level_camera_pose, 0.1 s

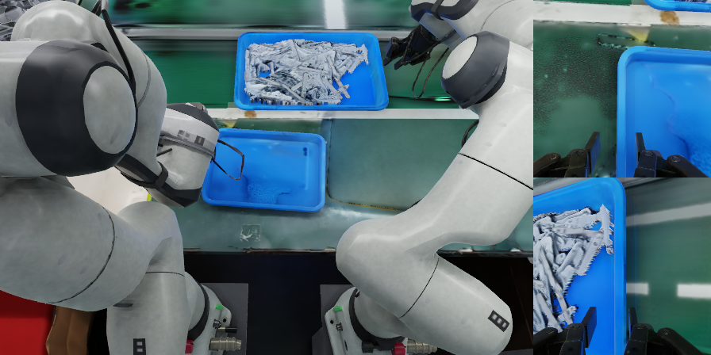R 382 860 857, -37 91 20, 92 38 -1, 38. L -180 845 507, 19 93 31, 98 -18 -8, 40. Camera 923, -1 88 47, 100 1 0
R595715464463591520592538499038 L455711377519593531598482492040

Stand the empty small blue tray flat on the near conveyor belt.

R596716466462590521592539499038 L455712377520593531598482491040
